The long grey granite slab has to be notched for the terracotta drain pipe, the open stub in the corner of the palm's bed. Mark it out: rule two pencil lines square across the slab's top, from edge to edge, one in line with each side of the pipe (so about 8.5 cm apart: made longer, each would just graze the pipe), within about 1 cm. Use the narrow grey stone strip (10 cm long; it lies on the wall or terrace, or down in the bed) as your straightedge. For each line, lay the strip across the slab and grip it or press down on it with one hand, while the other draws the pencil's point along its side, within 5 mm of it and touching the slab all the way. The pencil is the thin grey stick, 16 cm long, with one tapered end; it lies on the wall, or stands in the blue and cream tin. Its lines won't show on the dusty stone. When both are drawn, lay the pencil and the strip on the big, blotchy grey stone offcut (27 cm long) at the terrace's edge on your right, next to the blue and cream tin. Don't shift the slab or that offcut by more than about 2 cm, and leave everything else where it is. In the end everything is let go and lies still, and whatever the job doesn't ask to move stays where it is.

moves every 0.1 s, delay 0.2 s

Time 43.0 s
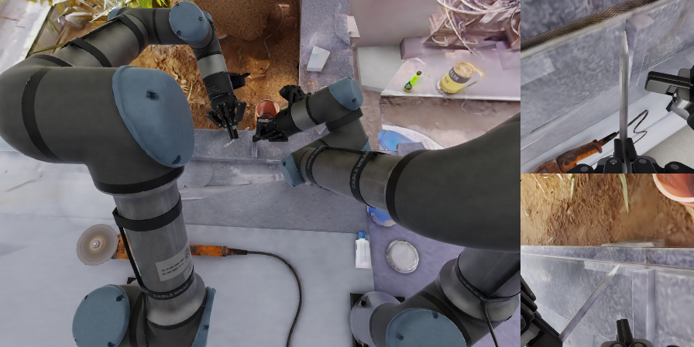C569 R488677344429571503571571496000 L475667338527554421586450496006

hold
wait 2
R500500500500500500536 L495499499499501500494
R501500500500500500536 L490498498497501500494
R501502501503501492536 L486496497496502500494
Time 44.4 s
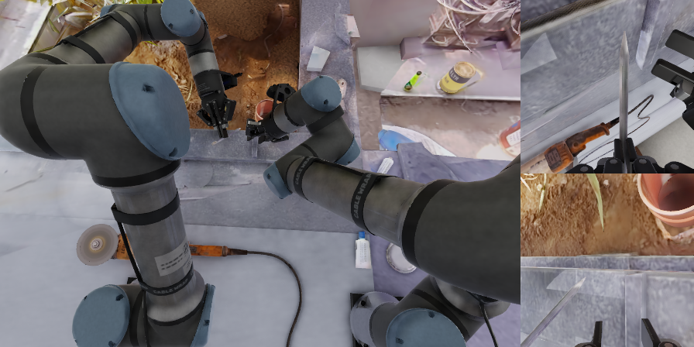C569 R488678344453587515588547499036 L467664337524550417586450495006

R502501501509504478500 L486497498497502500494
R501501501508504480500 L487498498497502500494
R501501501508503481500 L487498498497502500494
R501501501506503485500 L490499498
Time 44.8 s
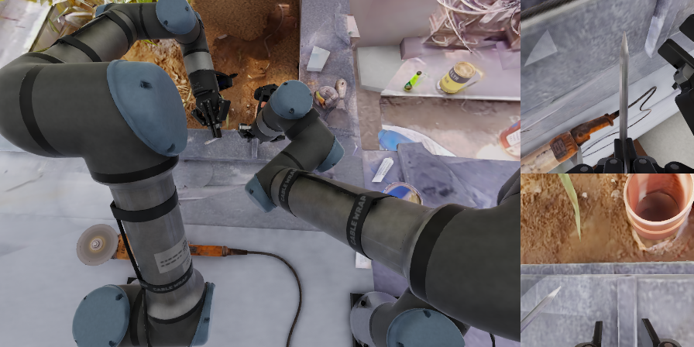C569 R489679344474594524596527498036 L463663337523547415586450495006

R501501500506502486500 L491499498
R501501500505502487500 L491499498497501500494
R501501500505502488500 L491499498
R501501500505502488500 L491498499
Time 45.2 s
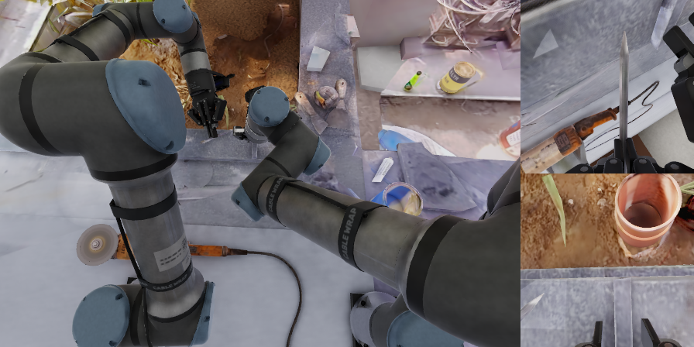C569 R489680344488595529599513497036 L460662336522546414586450495006

R501502500504502489500 L492499499
R501504500503501492500 L495499499
R500505500502501495500 L497500499
R500506500501500497500
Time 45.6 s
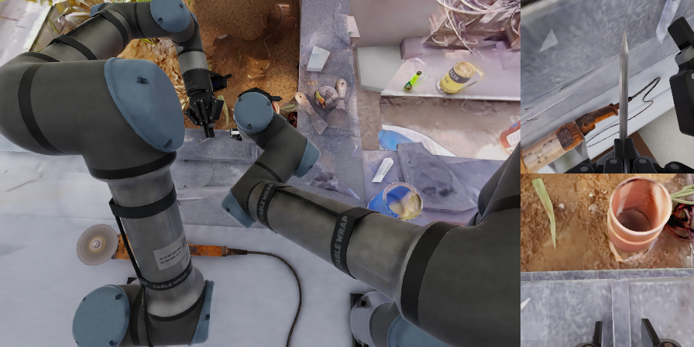C569 R489680344498594533600503496036 L458661336521544413586450495006

R500506500
R500506500
R500505500
R500504500
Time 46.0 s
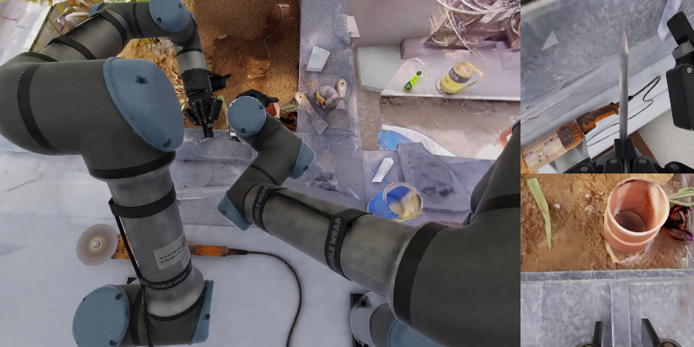C569 R489681344501594534600500495036 L457661336521544413586450496006

R500505500
R500505500
R500505500
R501505500
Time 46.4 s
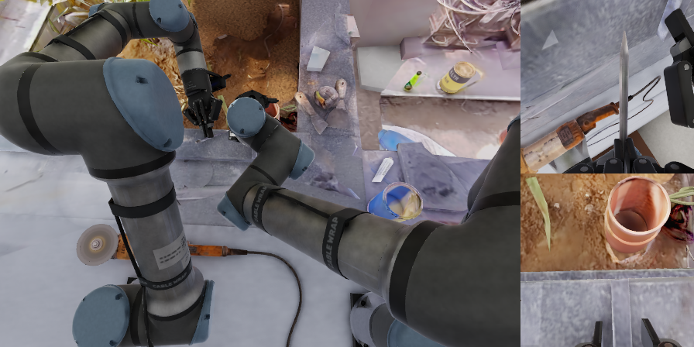C569 R489682345502594534600500495036 L457661336521544413586450496006

R501505500
R501505500
R501505500
R501504500
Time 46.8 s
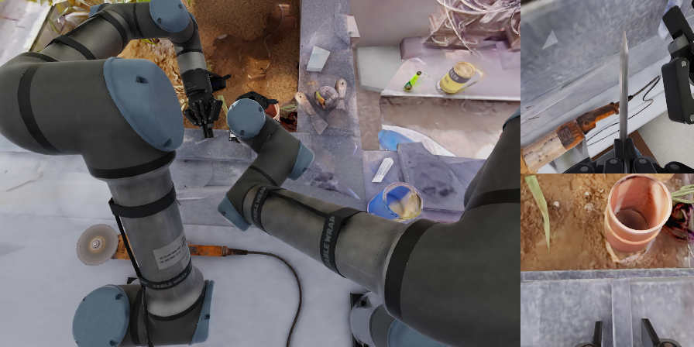C569 R489683345502594534600500496036 L457661336521544413586450496006

R501503500
R500502500
hold
hold
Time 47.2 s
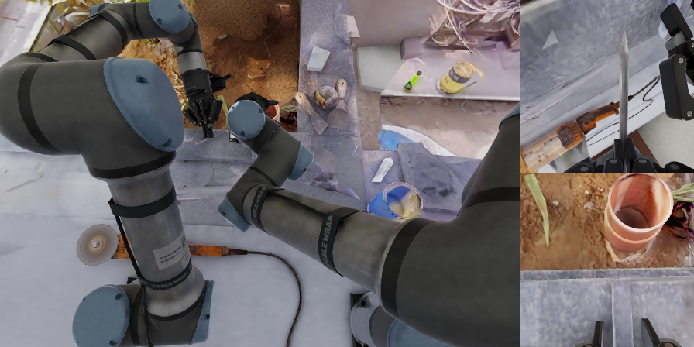C569 R489684344502594534600500496036 L457661336521544413586450496006

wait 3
R500500500500500500464
R500500500500500500464
R500500500500500500464
hold
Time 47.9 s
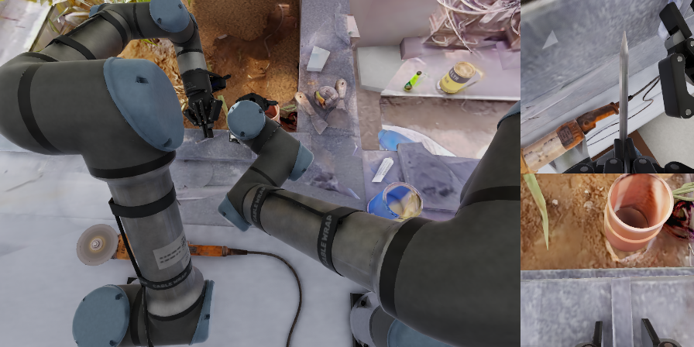C569 R489684344502594534600500496036 L457661336521544413586450496006

R500500500500500500472
R500500500500500500483
R500500500500500500483
R500500500500500500483
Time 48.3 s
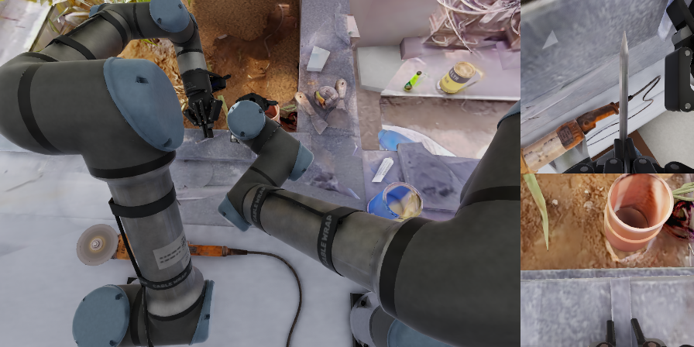C569 R489684344502594534600500496017 L457661336521544413586450496006

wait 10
R504496500 L505500497
R507493500 L510501495
R510490500 L515501492
R511489499 L516501491
R515491499 L518501489
R518494499 L519501489
R521496499 L520501488
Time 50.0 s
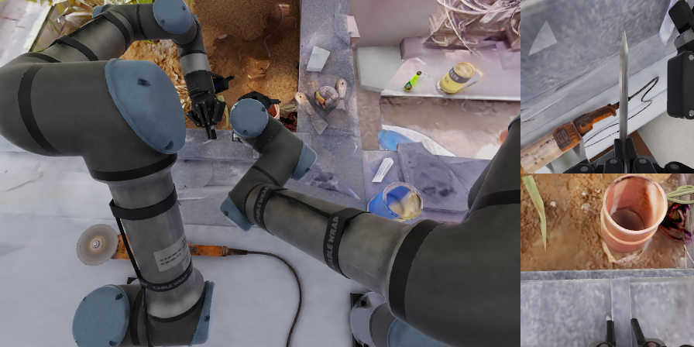C569 R491682344502594534600500496017 L460662335521544413586450496006

R520498499 L519501489
R521498499 L519501489
R521498499 L519501489
R521498499 L519501488
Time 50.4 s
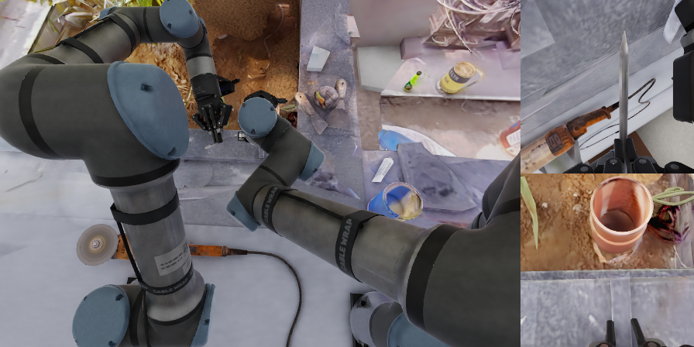C569 R495681344502594534600499496017 L464662332521544413586450496006

R521499500 L519501489
R520499500 L518500489
R518499500 L516500490
R517499500 L515500491
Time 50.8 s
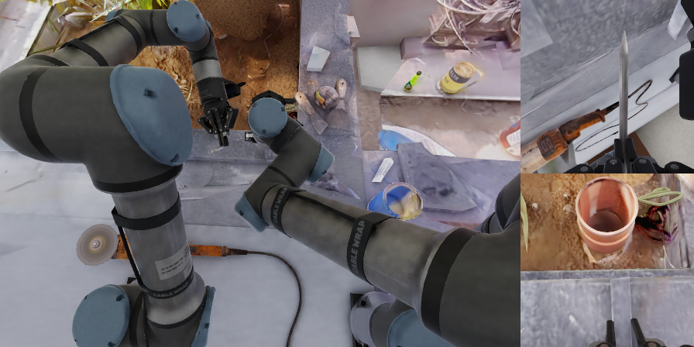C569 R500681344502594534600499496017 L469662329521544413586450496006

R515499500 L514501492
R514499499 L512501492
R513499499 L511501493
R510499499 L509500494
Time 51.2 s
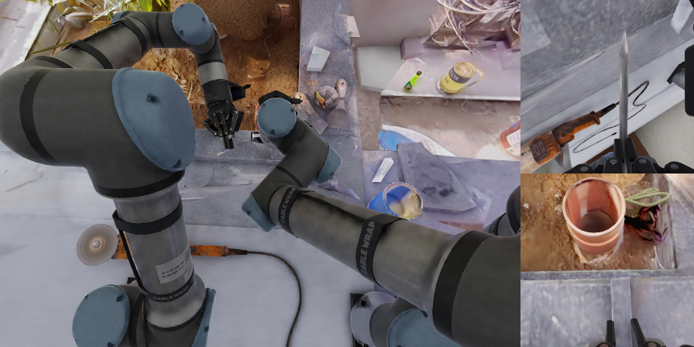C569 R504681344502594534600499496017 L472662327521544413586450496006

R509500500 L509500495
R507501500 L508500495
R506502500 L508500495
R505502500 L507500495
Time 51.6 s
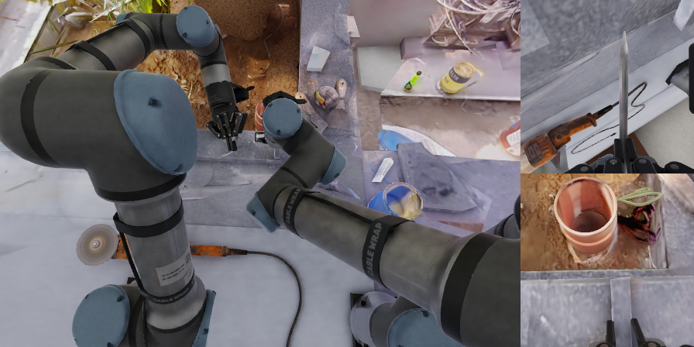C569 R507681343502594534600499496017 L475662326521544413586450496006

R504503500 L506500496
R504503500 L506501496
R503503500 L505501496
R503503500 L505501496
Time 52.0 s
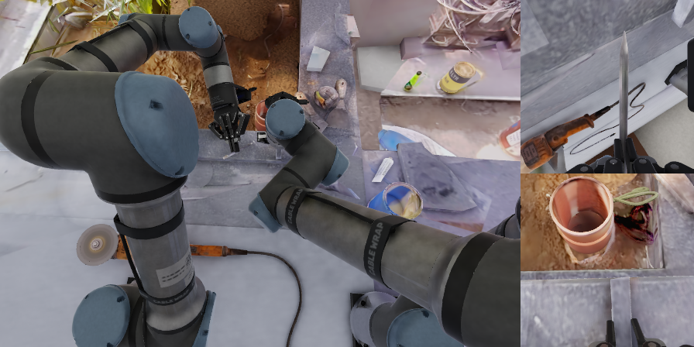C569 R508682343502594534600500496017 L476662325521544413586450496006

R503503500 L504500497
R503503500 L504500497
R503503500 L504500497
R503503500 L504500497
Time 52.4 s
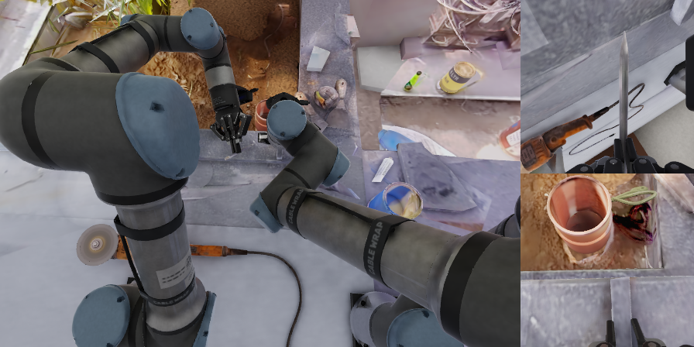C569 R509682343502594534600500496017 L477662324521544413586450496006

R503502500 L504500497
R503502500 L504500497
R503502500500501500490 L504500497
R503503500 L504500497
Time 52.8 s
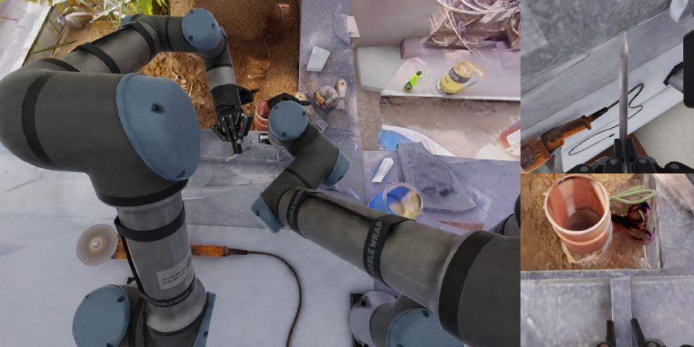C569 R510683343502594534600500496017 L478662324521544413586450496006

R503503500 L504500497
R502502500 L503500497
R502501500 L502500498
L502500498
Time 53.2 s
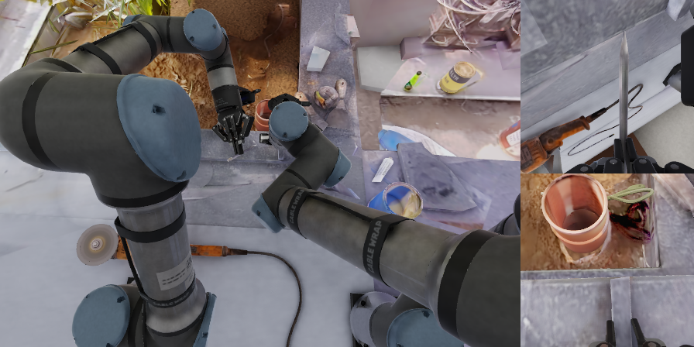C569 R510684343502594534600500495017 L479662323521544413586450496006

L501500499
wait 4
R500500500500500500514
R500500500500500500511
R499500500500500500511
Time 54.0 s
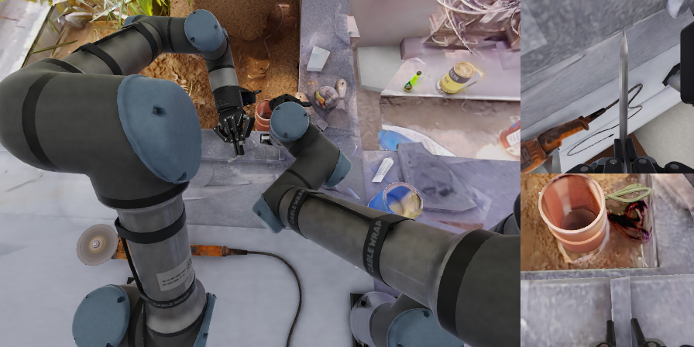C569 R511684343502594534600500495017 L480662323521544413586450496006

R499500500500500500511
R499500500500500500511
hold
hold
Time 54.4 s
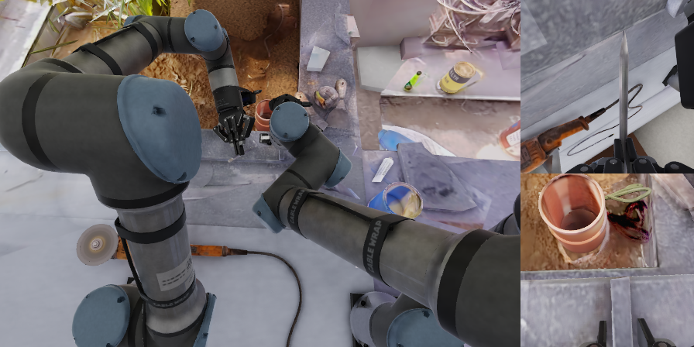C569 R511684343502594534600500495029 L480662323521544413586450496006

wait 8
R501494500
R501488500
R501482500
R500482500
R500486500
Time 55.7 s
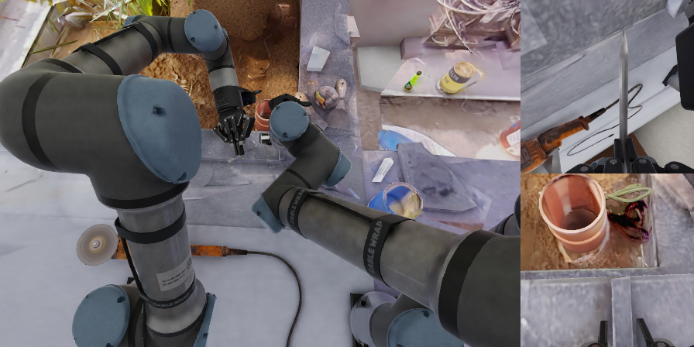C569 R511683343502594534600499495028 L480662323521544413586450496006

R500491500
R500495501
R500497501
R500498501
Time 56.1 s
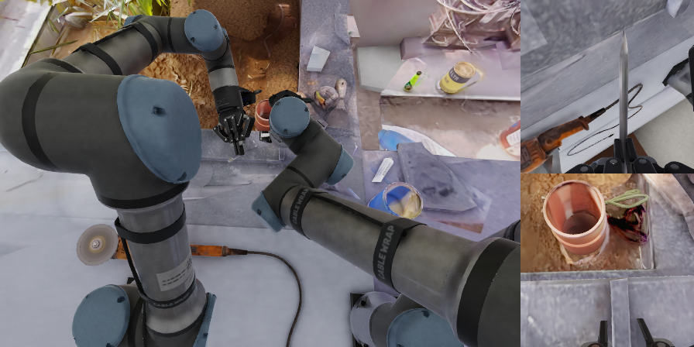C569 R511680343502594534600499495028 L480662323521544413586450496006

hold
hold
hold
hold
